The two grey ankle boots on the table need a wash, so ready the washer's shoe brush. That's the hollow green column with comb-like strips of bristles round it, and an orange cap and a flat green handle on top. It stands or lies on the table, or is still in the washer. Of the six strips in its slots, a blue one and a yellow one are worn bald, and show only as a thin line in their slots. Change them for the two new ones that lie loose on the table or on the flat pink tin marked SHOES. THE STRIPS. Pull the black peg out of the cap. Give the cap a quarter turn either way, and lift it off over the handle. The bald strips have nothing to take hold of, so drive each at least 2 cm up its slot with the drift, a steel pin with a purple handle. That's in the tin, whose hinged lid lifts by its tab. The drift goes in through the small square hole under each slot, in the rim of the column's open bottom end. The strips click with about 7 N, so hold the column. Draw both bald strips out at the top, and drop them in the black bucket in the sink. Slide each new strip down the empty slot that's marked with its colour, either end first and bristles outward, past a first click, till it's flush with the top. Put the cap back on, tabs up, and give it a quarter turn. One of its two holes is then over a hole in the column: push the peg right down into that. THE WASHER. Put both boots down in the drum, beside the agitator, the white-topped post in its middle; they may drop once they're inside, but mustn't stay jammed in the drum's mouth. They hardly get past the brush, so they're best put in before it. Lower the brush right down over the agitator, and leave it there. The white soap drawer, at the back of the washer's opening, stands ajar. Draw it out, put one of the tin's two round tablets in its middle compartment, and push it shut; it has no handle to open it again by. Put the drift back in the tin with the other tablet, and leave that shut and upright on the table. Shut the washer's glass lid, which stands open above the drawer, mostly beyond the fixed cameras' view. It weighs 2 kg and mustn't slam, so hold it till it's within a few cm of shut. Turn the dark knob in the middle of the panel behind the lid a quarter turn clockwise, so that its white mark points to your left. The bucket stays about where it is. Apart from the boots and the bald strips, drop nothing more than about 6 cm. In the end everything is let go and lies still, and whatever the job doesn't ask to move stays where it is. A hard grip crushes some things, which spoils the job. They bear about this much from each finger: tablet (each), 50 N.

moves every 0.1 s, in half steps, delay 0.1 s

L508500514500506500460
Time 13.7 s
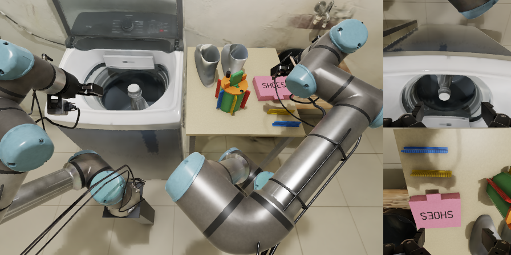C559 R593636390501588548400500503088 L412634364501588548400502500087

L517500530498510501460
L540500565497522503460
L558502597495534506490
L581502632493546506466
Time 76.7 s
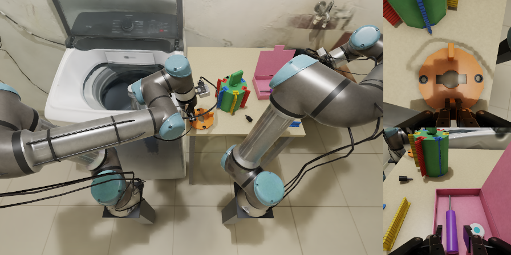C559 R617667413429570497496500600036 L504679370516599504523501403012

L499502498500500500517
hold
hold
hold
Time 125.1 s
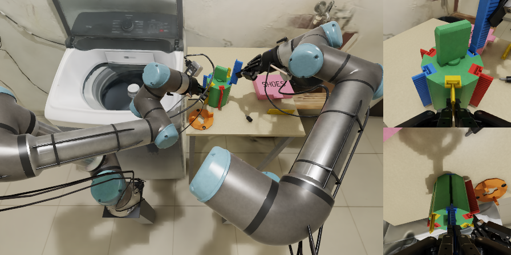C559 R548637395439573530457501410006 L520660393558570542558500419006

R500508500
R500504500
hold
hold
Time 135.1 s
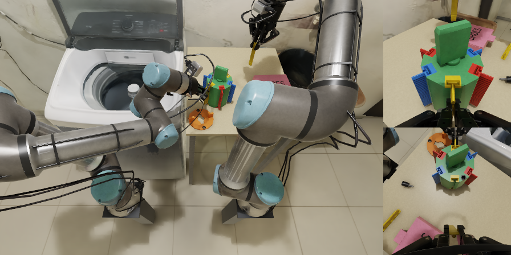C559 R570628425488599492440500580016 L520660393558570542558500419006

R706574610513498481490
R705580608514498483490
R703586606514498483490
R700592605514498483490
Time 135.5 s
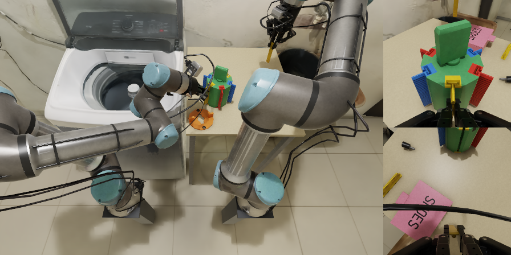C559 R594636438496600498440500580016 L520660393558570542558500419006

R698596606514498483490
R696604604511498482490
R693608603511498482490
R693612601511498482490
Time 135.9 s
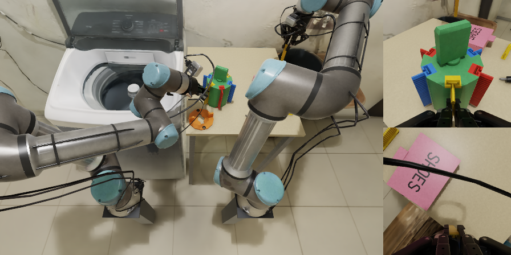C559 R618647451503600503439499579016 L520660393558570542558500419006

R691614602514496483490
R690616600514496483490
R690616600514496483490
R685614597514498483490
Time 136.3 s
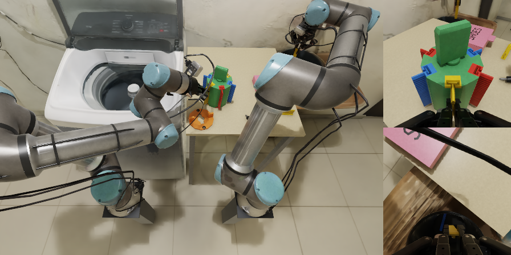C559 R641661463510599508438500578016 L520660393558570542558500419006

R680612594512498484490
R661600584511498486490
R641588573509498487490
R608568555508500491490
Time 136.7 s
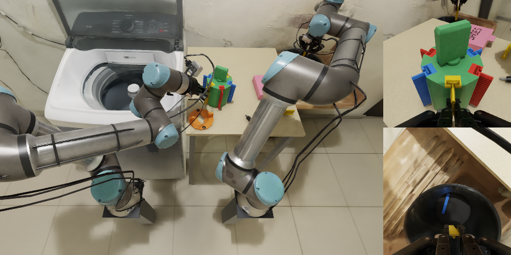C559 R659673473516598513437500577016 L520660393558570542558500419006

R581550541506500492490
R554534528
R534522517
R522512510501500498525
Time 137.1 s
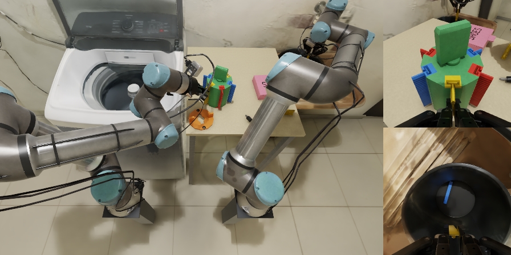C559 R672681480519597516436500577016 L520660393558570542558500419006

R512506507500500500525
R509504503500500500525
R507502502500500500525
R504502501500500500516
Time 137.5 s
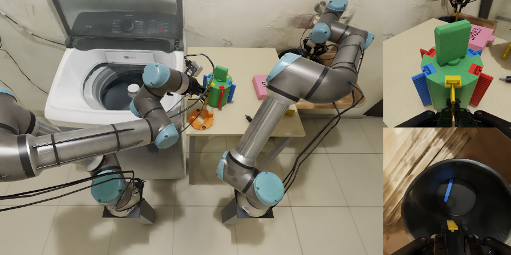C559 R674681481520597517436500577032 L520660393558570542558500419006

hold
hold
hold
hold
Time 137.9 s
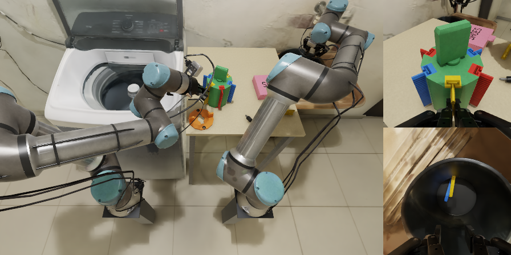C559 R674682481520597516436500577041 L520660393558570542558500419006

hold
hold
hold
R492496486499502504489
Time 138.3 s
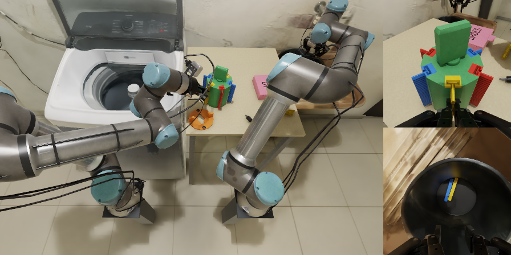C559 R674682481520597517436500577041 L520660393558570542558500419006

R484492474498506509489
R465480439495512518489
R450468410491516526490
R429456375488522537500
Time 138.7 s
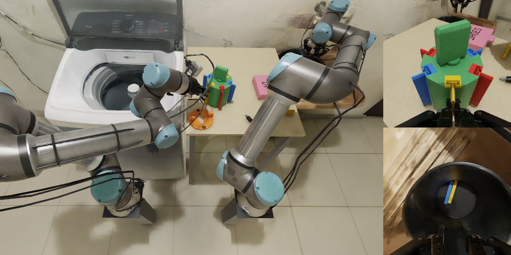C559 R673681478517597515438498578031 L520660393558570542558500419006

R413446349484528544500
R404440330481532549500
R396438318481534554500
R392440311481536556500
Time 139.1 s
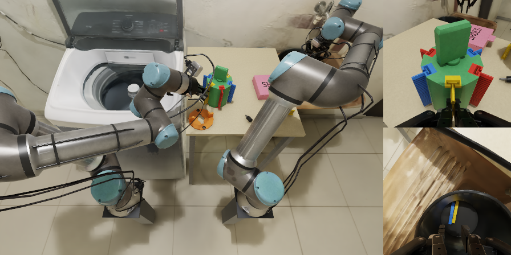C559 R663675462501600509447493585030 L520660393558570542558500419006

R388444308481536556500
R386452307482538558500
R385458305480538558500
R384468305480538558500
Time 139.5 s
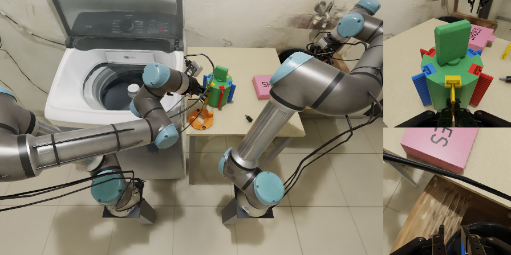C559 R651669439479598502463490592030 L520660393558570542558500419006

R383474303480538560500
R383484303480538560500
R383492303480538560500
R387498310482536558500
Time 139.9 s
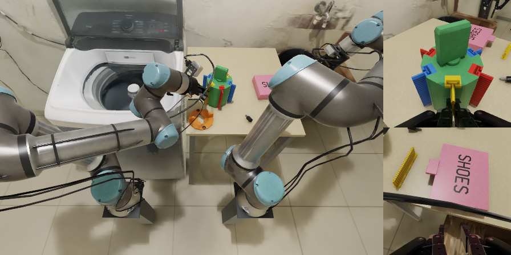C559 R637666415455590499480491598030 L520660393558570542558500419006

R391500317481534556500
R405502341483530549500
R415502362485526542500
R436500396489520533500
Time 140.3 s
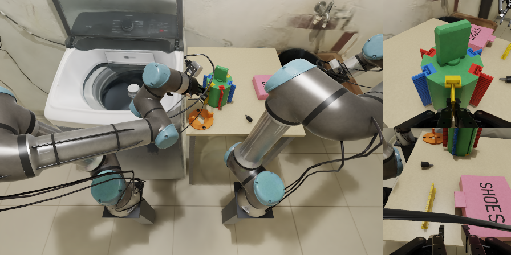C559 R625666393436577501496496600030 L520660393558570542558500419006

R449500421492516523500
R466500450496510516500
R478500469497506509500
R489500483499504504500
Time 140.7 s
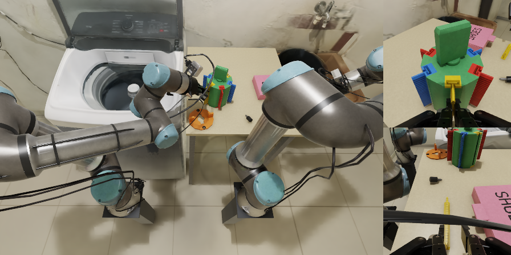C559 R618666383428570503504500600030 L520660393558570542558500419006

R493498492
R496498495
R497498497
hold
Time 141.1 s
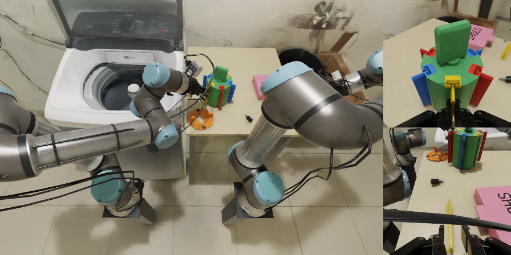C559 R618666381427569504505500600030 L520660393558570542558500419006

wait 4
R488512502
R478522502
R465534502
R457542502
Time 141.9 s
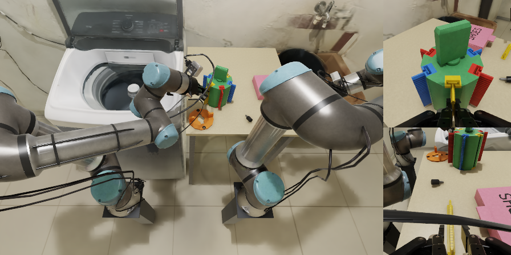C559 R616667381427568504505500600030 L520660393558570542558500419006

R455544503
R455544503
R457542502
R459540502
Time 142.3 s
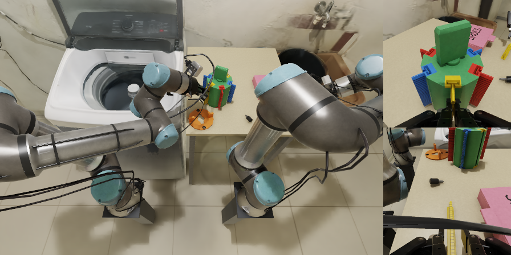C559 R611672381427568504505500600030 L520660393558570542558500419006

R463536503
R467532501
R476524503
R482516501
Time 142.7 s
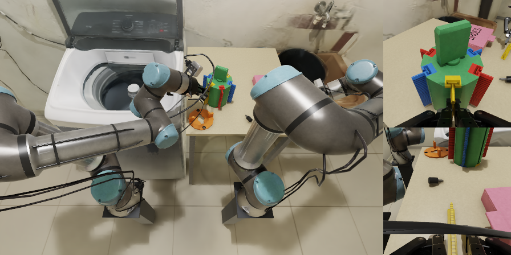C559 R607676381427568504505500600030 L520660393558570542558500419006

R490510501498498501470
R494506502498498501470
R498502501500498500470
hold
